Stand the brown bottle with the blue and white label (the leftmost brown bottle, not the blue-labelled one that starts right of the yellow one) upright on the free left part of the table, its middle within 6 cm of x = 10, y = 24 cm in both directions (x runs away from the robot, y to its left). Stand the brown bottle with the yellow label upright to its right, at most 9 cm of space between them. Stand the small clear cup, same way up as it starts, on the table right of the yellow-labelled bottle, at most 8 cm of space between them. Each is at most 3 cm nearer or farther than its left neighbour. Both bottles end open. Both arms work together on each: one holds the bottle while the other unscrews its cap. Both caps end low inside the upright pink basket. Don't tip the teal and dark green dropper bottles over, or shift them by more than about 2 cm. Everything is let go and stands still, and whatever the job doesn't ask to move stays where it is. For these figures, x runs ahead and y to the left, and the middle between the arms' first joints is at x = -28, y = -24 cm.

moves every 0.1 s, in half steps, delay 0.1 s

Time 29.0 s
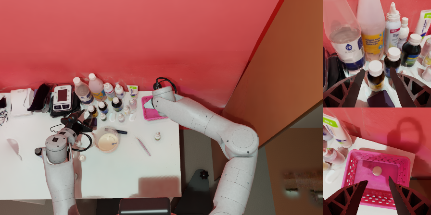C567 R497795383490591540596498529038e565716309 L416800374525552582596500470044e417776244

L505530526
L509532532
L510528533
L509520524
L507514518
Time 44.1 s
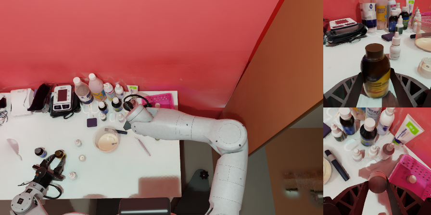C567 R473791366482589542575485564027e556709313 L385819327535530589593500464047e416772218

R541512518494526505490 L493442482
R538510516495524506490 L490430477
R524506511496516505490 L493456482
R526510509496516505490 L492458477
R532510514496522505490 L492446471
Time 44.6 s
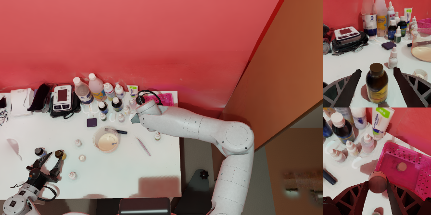C567 R482793370486590541588492547027e561712311 L383807324535530589593500464055e416769213

R540512517494524505490 L487436468
R523506512496516505490 L491458476
R529512514498514503490 L491470476
R535518514498512503490 L490472473
R538520513498512503490 L489472472
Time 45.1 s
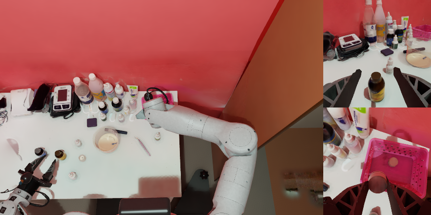C567 R490796373488591540594497534027e564714310 L381796318535530589593500463055e416767207

R522514507499508502490e512518494 L494484481
R516514505e508516496 L497494490
R514514505
R517514508
R516514505
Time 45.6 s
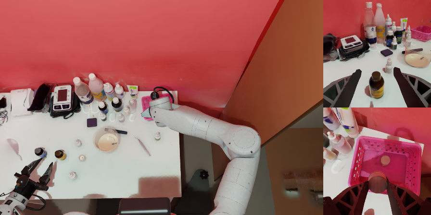C567 R495799375489591540596499529027e567716309 L380793315535530589593500464055e416765205

R513512502 Le492490491
R510510503 Le492490491
R512510504
R512510504
R510508503
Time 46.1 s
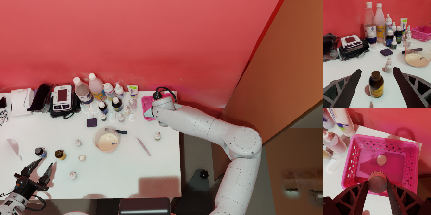C567 R497801376489591540596499529027e568717308 L379793314535531589593500464055e416764204

R506506499
R504504501
R503504500
hold
hold
hold
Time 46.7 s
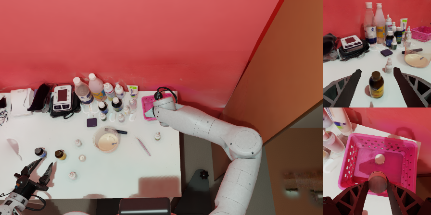C567 R498802376489591540596499529028e568718308 L380793314535530589593500464055e415764204

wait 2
R500528507
R498556513
R494574511
R494574511
R496566509
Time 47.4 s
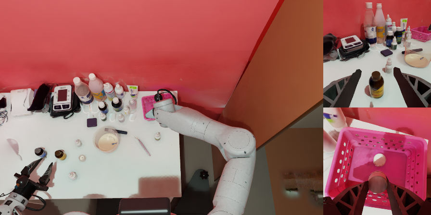C567 R498813379489591540596499529028e564722309 L380793314535530589593500464055e415764204

R497558508
R497534508e484530498
R498518503e492520497
R494504501
R496500499
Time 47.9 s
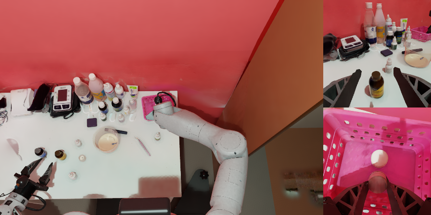C567 R498823381490591540596498529028e560728308 L380793314535530589593500464055e415764204

R496480495500500500514
R499462492500500500512
R498428489500500503510
R499408484
R499398484
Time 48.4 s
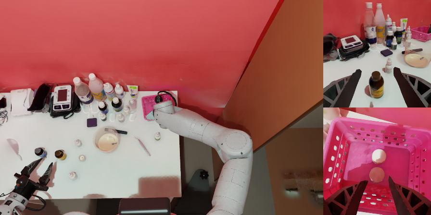C567 R499814378490591539596499528039e564725308 L380793314535530589593500464055e415764204

R499398482e534472491
R498420489e523484492
R493446492
R496474495
R498488499
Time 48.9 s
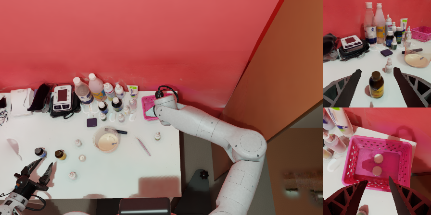C567 R499796375489591540596499528039e571719306 L380793314535530589593500464055e415764204

R498496499
R498496499
R498496499
R497496500
hold
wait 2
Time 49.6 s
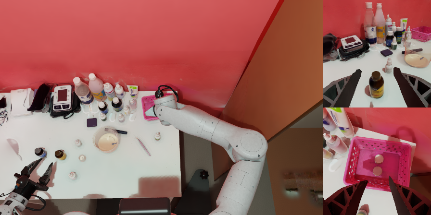C567 R499795375489591540596499529039e571718306 L380793314535530589593500464055e415764204

hold
hold
hold
hold
hold
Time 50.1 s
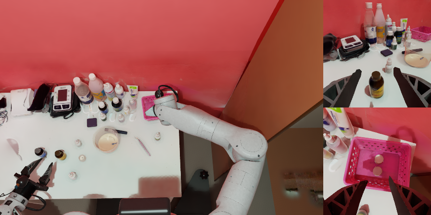C567 R499795375489591540596499529039e571718306 L380793314535530589593500464055e415764204

hold
hold
hold
hold
hold
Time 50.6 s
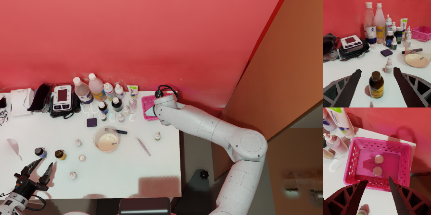C567 R499795375489591540596499529039e571718306 L380793314535530589593500464055e415764204

done
